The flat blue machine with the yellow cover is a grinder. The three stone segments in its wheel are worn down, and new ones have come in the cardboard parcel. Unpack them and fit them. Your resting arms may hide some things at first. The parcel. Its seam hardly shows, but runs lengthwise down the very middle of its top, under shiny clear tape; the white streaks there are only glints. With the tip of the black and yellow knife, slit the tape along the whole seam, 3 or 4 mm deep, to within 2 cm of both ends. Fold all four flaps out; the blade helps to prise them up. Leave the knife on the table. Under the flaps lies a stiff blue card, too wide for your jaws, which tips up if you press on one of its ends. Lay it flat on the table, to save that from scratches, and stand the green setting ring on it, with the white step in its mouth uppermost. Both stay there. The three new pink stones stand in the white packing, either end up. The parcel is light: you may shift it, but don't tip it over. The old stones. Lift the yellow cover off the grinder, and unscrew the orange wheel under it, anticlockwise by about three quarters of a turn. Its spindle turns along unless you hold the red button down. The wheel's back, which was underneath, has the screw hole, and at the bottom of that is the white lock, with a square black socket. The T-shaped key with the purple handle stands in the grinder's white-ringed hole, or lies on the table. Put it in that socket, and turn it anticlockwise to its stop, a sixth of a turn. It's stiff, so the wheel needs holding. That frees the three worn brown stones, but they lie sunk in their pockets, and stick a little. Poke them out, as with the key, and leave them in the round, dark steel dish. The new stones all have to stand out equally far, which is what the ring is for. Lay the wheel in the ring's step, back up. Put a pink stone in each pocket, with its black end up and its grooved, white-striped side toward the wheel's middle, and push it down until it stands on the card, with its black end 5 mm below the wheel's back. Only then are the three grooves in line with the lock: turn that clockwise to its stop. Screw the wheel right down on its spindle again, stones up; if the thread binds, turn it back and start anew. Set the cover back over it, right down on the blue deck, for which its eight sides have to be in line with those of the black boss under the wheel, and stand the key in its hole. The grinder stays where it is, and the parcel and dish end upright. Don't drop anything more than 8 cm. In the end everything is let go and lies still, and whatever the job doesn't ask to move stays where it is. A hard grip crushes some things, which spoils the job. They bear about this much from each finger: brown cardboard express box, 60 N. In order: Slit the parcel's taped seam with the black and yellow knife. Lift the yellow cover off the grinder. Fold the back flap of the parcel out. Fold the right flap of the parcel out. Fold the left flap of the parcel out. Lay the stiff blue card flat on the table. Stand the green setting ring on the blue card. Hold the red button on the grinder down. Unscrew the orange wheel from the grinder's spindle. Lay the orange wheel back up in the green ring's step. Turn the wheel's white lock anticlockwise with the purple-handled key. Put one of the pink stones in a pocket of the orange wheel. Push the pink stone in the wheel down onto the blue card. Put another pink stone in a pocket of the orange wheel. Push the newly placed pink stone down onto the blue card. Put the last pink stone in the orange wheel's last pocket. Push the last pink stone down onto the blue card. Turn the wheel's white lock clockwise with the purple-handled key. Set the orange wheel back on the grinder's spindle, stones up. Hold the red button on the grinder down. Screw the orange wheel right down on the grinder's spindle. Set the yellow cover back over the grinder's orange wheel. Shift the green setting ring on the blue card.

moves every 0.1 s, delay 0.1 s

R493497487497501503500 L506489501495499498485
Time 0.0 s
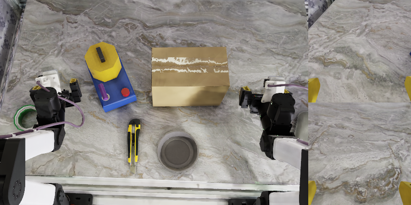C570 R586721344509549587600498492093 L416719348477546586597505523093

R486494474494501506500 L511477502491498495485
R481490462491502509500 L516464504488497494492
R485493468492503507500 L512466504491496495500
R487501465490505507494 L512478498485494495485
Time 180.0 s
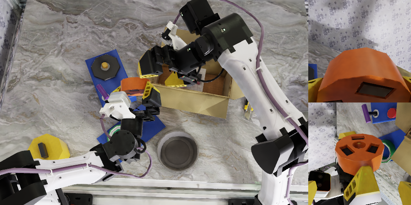C570 R498668327427567486566574511092 L486679330505497600589454494080

R496499508505500502500 L499490499503500495490
R498500505503500501500 L499492499502501496490
R499501502 L500494499501501497490
R500502501 L500497499
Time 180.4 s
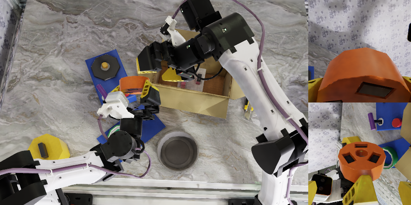C570 R496666329425565490563576515092 L486677329504494600587450493080

R501503500 L500497499
R501503499
R501503499
R501503499 L501502500
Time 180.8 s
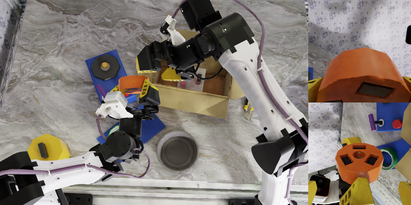C570 R496666330424565490563576515092 L485675329504493600586449493080

R501503499 L501503500
R501502499 L501503500
R501502499 L501503500
L501503500
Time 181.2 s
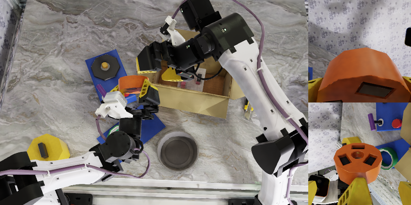C570 R496666330425565490563576515092 L485675329504493600585448493080

L501503500
L501503500
L501502500
hold
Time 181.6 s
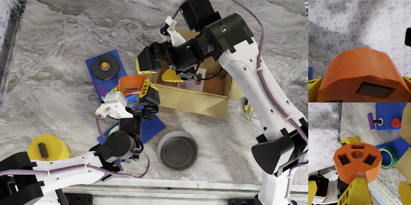C570 R496667329425565489563576515092 L485675329504493600586449493080

hold
hold
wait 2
R495502502502500501500
R490504504504500502500
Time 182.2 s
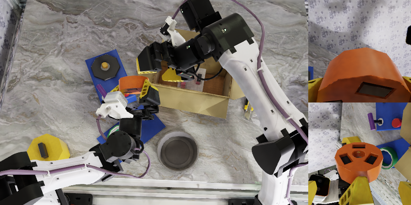C570 R496667329425565490563576515092 L485676329504494600586449493080

R487506504504500502500
R486506504503500502500
R483506501
R482507499
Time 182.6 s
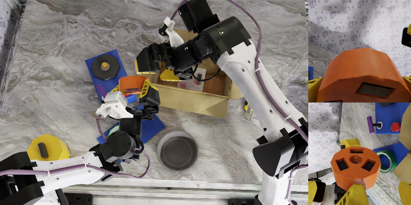C570 R495669331424564491563576517092 L485676329504494600586449493080

R482509499
R482510499
R483509500
R484508500
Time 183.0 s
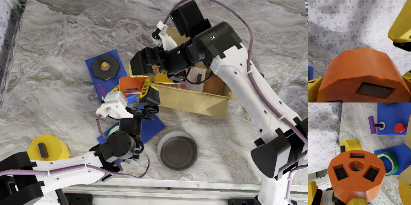C570 R491672330424564491562576518092 L485676329504494600586449493080

R486506500
R488506499
R489506498498501500500
R490506497
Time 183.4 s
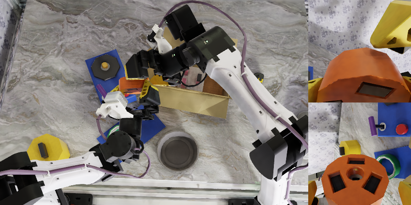C570 R488675329424564491562576518092 L485676329505494600586449493080

R490505497498501499500
R491505498
R493504498
R494504500
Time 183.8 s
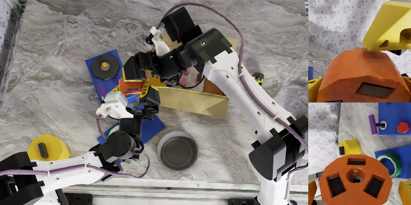C570 R487675328424565490563576517092 L485676329505494600586449493080

R494504500
R494503500
R494503500
R495503500
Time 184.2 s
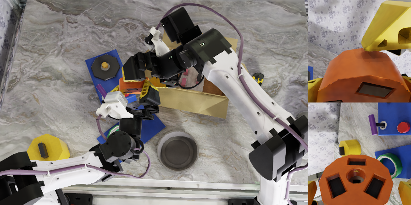C570 R486675328425565490563576517092 L485676329505494600586449493080

R496503501
R497503502
R499504502
R499504502
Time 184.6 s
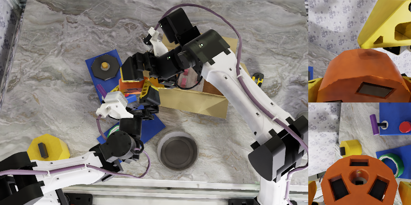C570 R486675328424565491563576516092 L485676329505494600586449493080

R499504501
R499504501
R499504501
R499504501
R499503501
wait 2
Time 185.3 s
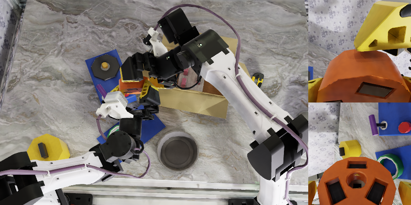C570 R485676328425565490563576516092 L485676329505494600586449493080

R500498500
R500498500
R500498500
hold
hold
R500498500
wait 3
R500499499500500500460
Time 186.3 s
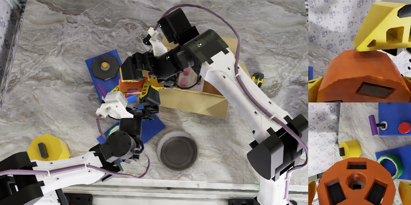C570 R485676329425565490563576516092 L485676329505494600586449493080

R500499499500500500460
R501500499500500500460
R501500499500500500460
R501500499500500500460
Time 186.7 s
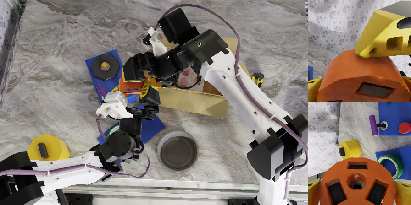C570 R485676329424565490563576516078 L485676329505494600586449493080

hold
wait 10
L499498500501500499514
L499496500502500498513
L499500485501500500512
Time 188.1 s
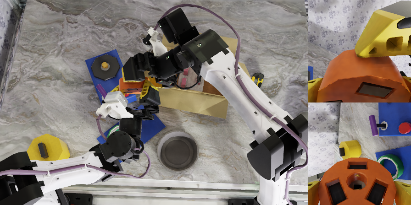C570 R485677329425565490564576515078 L485675329505493600585449493086

R499495500 L500508471499500504500
R498492500 L499513466497499507500
R497491501502499503490 L490516462495499508500
R496491502502500503490 L480518463493498508500
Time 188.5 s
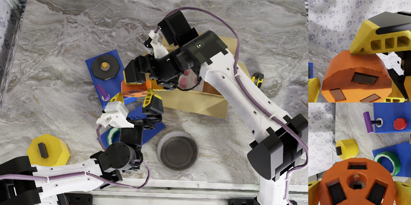C570 R486679328426567489566574514078 L487675322506493600585448491092

R496491503502500503490 L478519473493497508500
R508495496505494503490 L467531486488493513487
R520498490508489503490 L460543495483492517487
R524500487508488503490 L460546497482493519493
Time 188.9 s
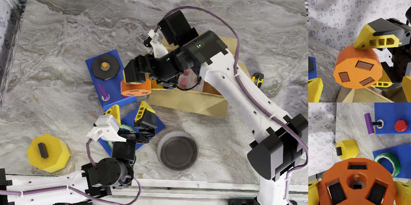C570 R486679328426567490565574517078 L483674313509496600583445491083

R534502481510484503490 L460550504478493521490
R541501478512482504490 L462556511474492524490
R534501480509485503490 L471548510478494522495
R536501475509485503490 L478539512478496519491
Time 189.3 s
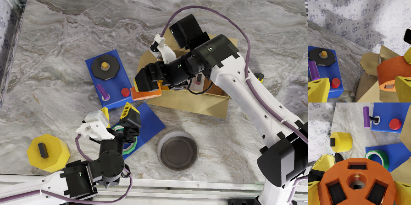C570 R494680325426567489560572535078 L474681315503512599588452503071

R537502471511483504490 L480536514477496517491
R533504472508485503490 L481529514480495515495
R535502469510486504490 L482531514479495515490
R535501466512487505490 L481534512477496516490
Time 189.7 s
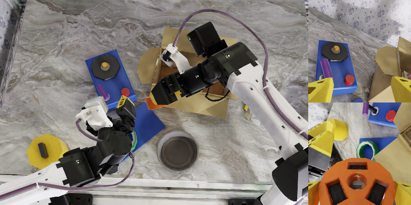C570 R503680320427567489553567552078 L471685321499528596591460513060

R533503465510488505490 L479532512478495515495
R530501466514488507490 L476532511477495515492
R527504466517488509490 L474534510475496516492
R522507471513490508490 L475531506478496515495
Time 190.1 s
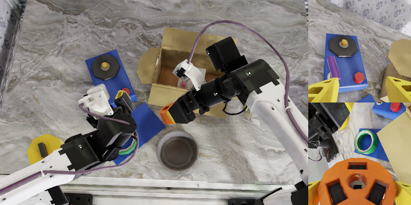C570 R513681310426567491545560566078 L468690326493543590593470522048

R516509474514490510490 L474532506476496515500
R511510477517490513490 L472533506474496516500
R508519476519489516490 L471532515473495516500
R504519478520489518490 L474530519473495515500
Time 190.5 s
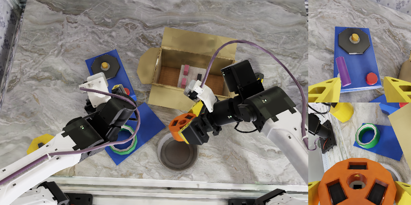C570 R519684300422563495535550579078 L464695332486558580593481530046

R498518486521488520490 L480525509478498513500
R494519492521487521490 L484521498484500511500
R492520496521487521490 L484518488488501510500
R491519497522487522490 L484515489490500510500
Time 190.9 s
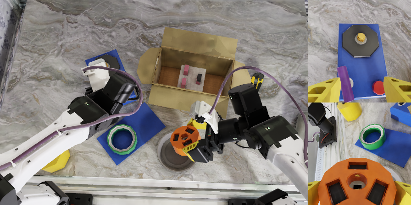C570 R519693294415552497520539590078 L462698338481567572593489535046

R491518499522486522490 L484513490492499510500
R491517500523486523490 L484512491492499509500
R492518503522486522490 L485511493494498508500
R494522502522486521490 L488509495495498507500
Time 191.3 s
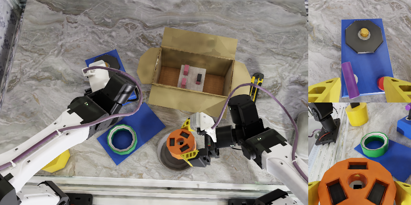C570 R517702294408538495505523597078 L461699337480570569594494534046

R497520503522486521490 L492506497497499505500
R498516503522487520490 L495503498499499504500
R500509501519490516490 L496499500
R501506497513493512490 L497498501
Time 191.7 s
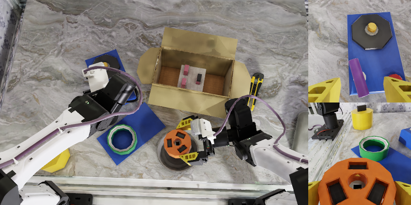C570 R515710296404525491492507599078 L459702336476572566594500535046

R503505494506495508490
R505510492501496504490
R506513491497497502490
R507515490495498501490
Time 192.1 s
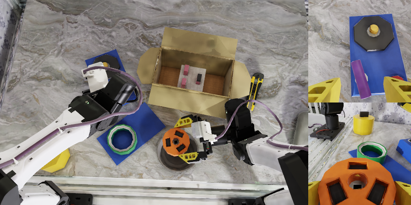C570 R514711297403520489488496599078 L458701336475571566594501535046

R507517489494498500490
R507517489493498500490
R507515490494498500490
R507512490494498500490
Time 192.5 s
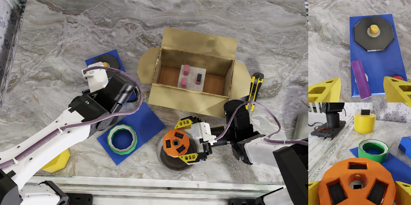C570 R514713296403520488487497599078 L458701336475571566594501535046

R507509490495499500490
R506508490495499501490
R507508490495499500490
R506508490494499500490
